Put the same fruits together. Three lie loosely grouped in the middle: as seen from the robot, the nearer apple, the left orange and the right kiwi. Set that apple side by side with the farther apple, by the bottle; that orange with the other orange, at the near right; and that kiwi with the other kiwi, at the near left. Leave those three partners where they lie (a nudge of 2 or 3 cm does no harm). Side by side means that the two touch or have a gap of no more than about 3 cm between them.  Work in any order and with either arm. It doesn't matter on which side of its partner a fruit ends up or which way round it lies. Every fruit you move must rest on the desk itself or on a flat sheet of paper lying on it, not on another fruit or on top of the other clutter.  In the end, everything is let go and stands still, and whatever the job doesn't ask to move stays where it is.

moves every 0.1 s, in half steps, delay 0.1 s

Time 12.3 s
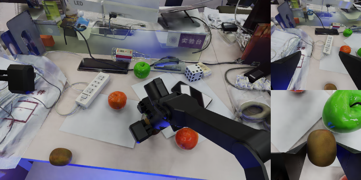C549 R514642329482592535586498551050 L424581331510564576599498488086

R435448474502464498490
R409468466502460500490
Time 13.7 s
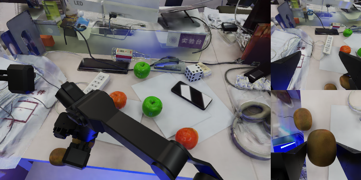C549 R456633308463592510519497598050 L424581331510564576599498488086

hold
hold
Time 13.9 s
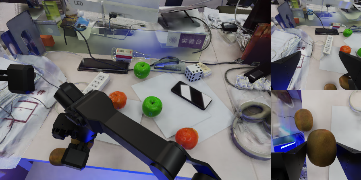C549 R456633308463592510519497598050 L424581331510564576599498488086

hold
hold
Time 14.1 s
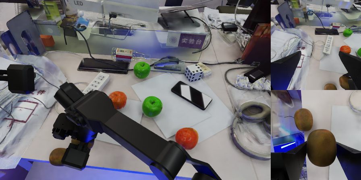C549 R456633308463592510519497598050 L424581331510564576599498488086

R500526500
R498550498
R498564498
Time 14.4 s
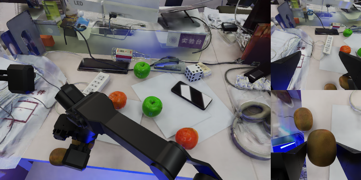C549 R456636308463592511519496598050 L424581331510564576599498488086

R498562500498500500490
R498544500
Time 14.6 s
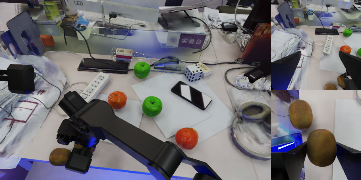C549 R456642308463592511519496598050 L424581331510564576599498488086

R498528498
R500510500
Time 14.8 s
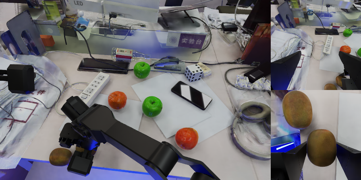C549 R456647307463592510519497598050 L424581331510564576599498488086

hold
R502504500
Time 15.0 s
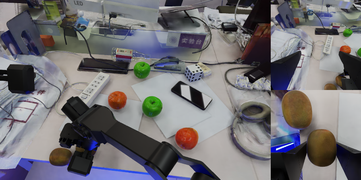C549 R456647308462592510519497598050 L424581331510564576599498488086

R502504498
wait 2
R500502500500498500537
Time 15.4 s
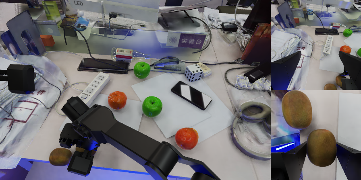C549 R456647308462592510519497598050 L424581331510564576599498488086

R502502502500500500537
R500500500500500500534
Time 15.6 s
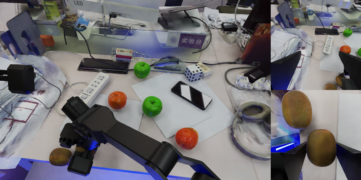C549 R456647308463592510519497598074 L424581331510564576599498488086

R500498500500500500513
hold
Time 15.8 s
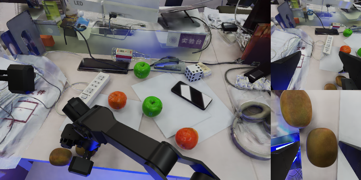C549 R456648307463592510519497598088 L424581331510564576599498488086

hold
hold
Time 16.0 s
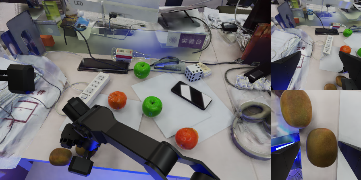C549 R456648307463592510519497598086 L424581331510564576599498488086

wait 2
R504482498
R508462495
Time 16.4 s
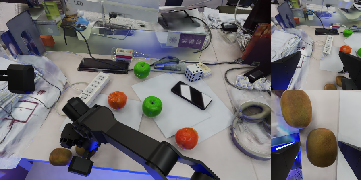C549 R456647307463592510519497598086 L424581331510564576599498488086

R518436496500504502500
R524420494502508504500
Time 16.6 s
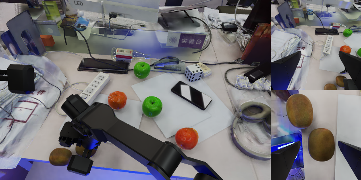C549 R458641307463592510519497598086 L424581331510564576599498488086

R549414504507526511500
R568414514512540517500
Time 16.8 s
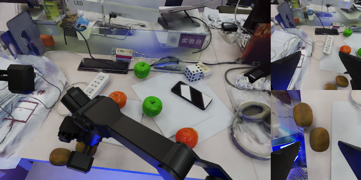C549 R461631306460591514525496597086 L424581331510564576599498488086

R591452534514546519500
R605482549516548519500
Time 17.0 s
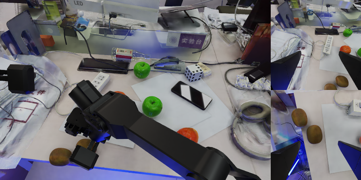C549 R470624310458587526542493590086 L424581331510564576599498488086

R612500556514548519500
R614502556514546519500
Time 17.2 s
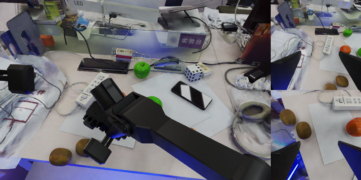C549 R482624316458582538557491582086 L424581331510564576599498488086

R614500556516546521500
R614500556516546521500
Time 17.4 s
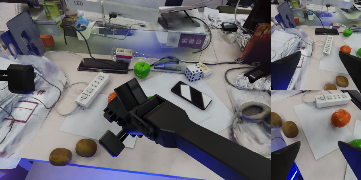C549 R493623321459577549569492572086 L424581331510564576599498488086

R616502556516548519500
R613504554514548519500
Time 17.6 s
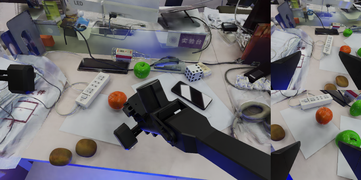C549 R502623326461572557578493562086 L424581331510564576599498488086

R595510546512540517500
R578518537509532513500
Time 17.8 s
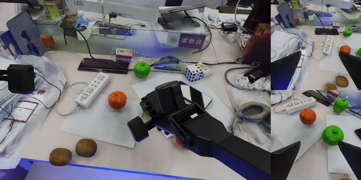C549 R515624332469566568590496544086 L424581331510564576599498488086

R546522524507518507500
R525524512502508504500
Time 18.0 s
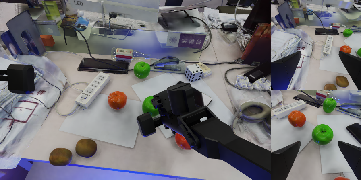C549 R521625335472563573593498537086 L424581331510564576599498488086

R508516503
R504508500
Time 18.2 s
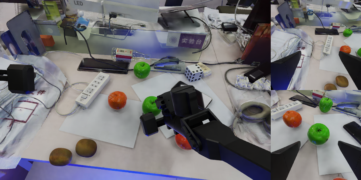C549 R522627335472563573593498537086 L424581331510564576599498488086

hold
hold
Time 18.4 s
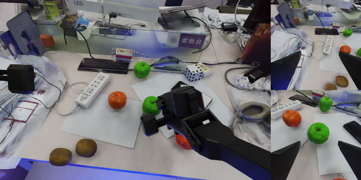C549 R522627335472563573593498537086 L424581331510564576599498488086

hold
R495514514
R491526531
R482540550
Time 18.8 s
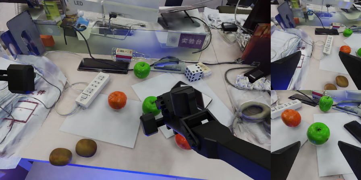C549 R521630338472563573593499537086 L424581331510564576599498488086

R477548560
R481544554
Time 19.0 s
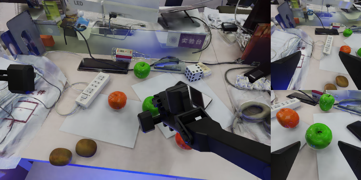C549 R519635344472563573593499537086 L424581331510564576599498488086

R484534542
R490520527
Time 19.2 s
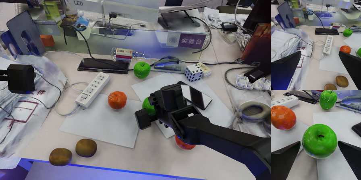C549 R517638347472563572593499537086 L424581331510564576599498488086

R494514517
R497504508
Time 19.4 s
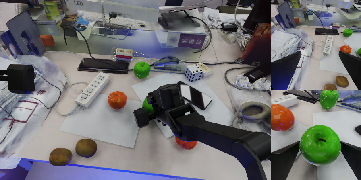C549 R516640350472563572593499537086 L424581331510564576599498488086

R496502502
hold
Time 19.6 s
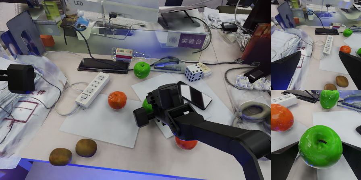C549 R516641350472563572593499537086 L424581331510564576599498488086

hold
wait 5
R500498500502500500460
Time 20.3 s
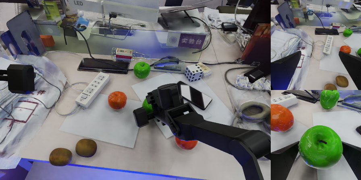C549 R516641350472563572593499537086 L424581331510564576599498488086

R500498500502500500460
R500500500500500500460
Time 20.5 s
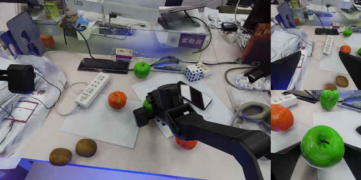C549 R516641350472563573593499537074 L424581331510564576599498488086

R502500500500500500460
R500484500500500500460
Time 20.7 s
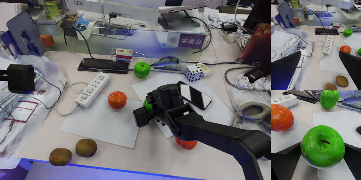C549 R516641350472563573593499537072 L424581331510564576599498488086

R500470498500500498460
R501446514500502500490
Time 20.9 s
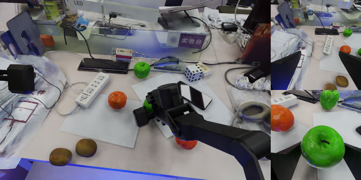C549 R516639350472563572593499537072 L424581331510564576599498488086

R503432528500504500490
R501442558502506500490
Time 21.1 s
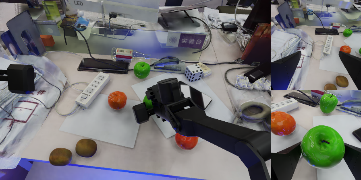C549 R516632352473563572593498536072 L424581331510564576599498488086

R504460584502506500490
R505482598500506500490
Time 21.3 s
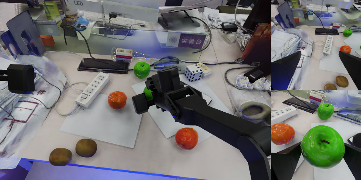C549 R516628361475563574594498534072 L424581331510564576599498488086

R505492598500506500490
R504496588500506500490
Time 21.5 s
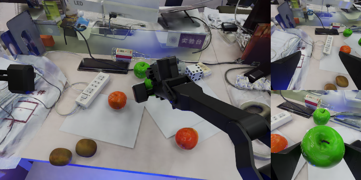C549 R517627368477563574595498532072 L424581331510564576599498488086

R505496576
R503496552500504500490
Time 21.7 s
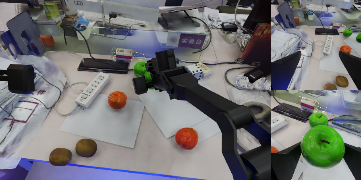C549 R517628378478564574595498530072 L424581331510564576599498488086

R501498534
R501500516
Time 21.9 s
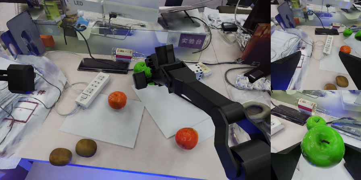C549 R517628382479563574596498529072 L424581331510564576599498488086

R498500504
hold
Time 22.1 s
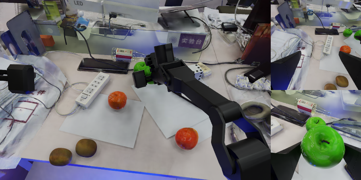C549 R517628383479564574596498529072 L424581331510564576599498488086

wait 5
R499526508
R500548518
